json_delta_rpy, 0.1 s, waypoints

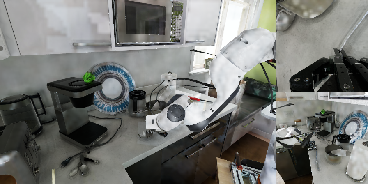R 522 -128 37, 44 -54 -72, -81 10 -58, 7. Camera 305 525 540, 42 -84 -35, -90 -44 -2

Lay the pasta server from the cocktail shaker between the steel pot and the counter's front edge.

{"arm": {"position": {"x": -0.9, "y": 10.8, "z": -7.2}, "rotation": {"roll": 1.0, "pitch": -0.5, "yaw": 2.1}, "grip": 0.00}}
